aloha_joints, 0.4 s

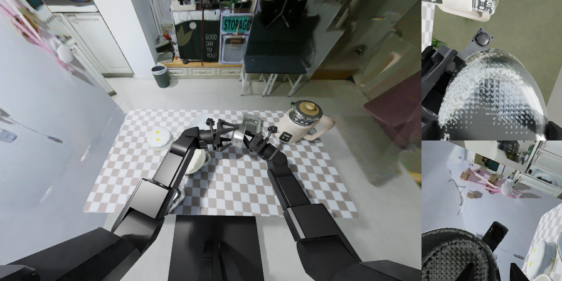R joints 0 10 8 -76 -95 39 42, 511 -98 175, 59 78 23, 40 -4 -91, 24. L joints 10 -4 -21 89 104 17 -60, 484 -58 203, 12 -99 1, 21 3 98, 74. Torso joints 29. Base. Camera 219 26 615, 50 2 -87, 2 -100 -1
[0.166, -0.078, -0.374, 1.560, 1.818, 0.299, -1.053, 0.74, 0.007, 0.177, 0.141, -1.333, -1.655, 0.676, 0.741, 0.24, 0.029, 0.000, 0.000, 0.000]

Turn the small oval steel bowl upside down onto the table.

[0.161, -0.090, -0.367, 1.578, 1.826, 0.299, -1.074, 0.33, 0.040, 0.187, 0.131, -1.336, -1.704, 0.718, 0.768, 0.27, 0.029, 0.000, 0.000, 0.001]
